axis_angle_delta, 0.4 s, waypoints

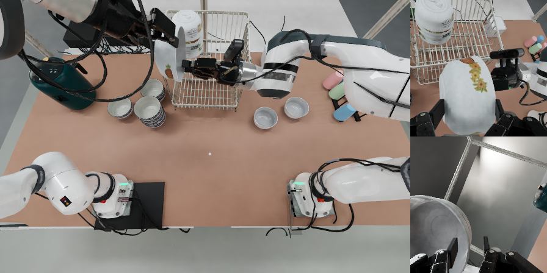R 347 88 531, 4 98 21, 40 18 -90, 39. L 300 122 648, 38 -45 -81, -31 -88 35, 73. Camera -55 18 936, 36 1 -93, -1 -100 -2

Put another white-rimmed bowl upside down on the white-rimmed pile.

right position: -2.0 -15.4 -6.4; rotation: -0.99 -0.02 0.15 17.1; gripper: 4.0
left position: -2.0 8.9 -0.8; rotation: 0.70 0.29 -0.65 22.7; gripper: 3.3
